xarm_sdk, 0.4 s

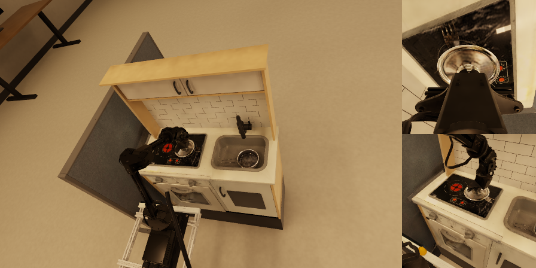R 339 9 120, 16 27 -95, -93 36 -5, 5. Camera -209 -495 980, 54 38 -75, 20 -93 -32
arm.set_servo_cartesian([339.2, 9.1, 120.0, -176.8, 17.7, -109.9])
arm.set_gripper_position(80)

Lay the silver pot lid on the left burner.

arm.set_servo_cartesian([352.6, 76.5, 118.2, -175.8, 17.6, -108.1])
arm.set_gripper_position(0)
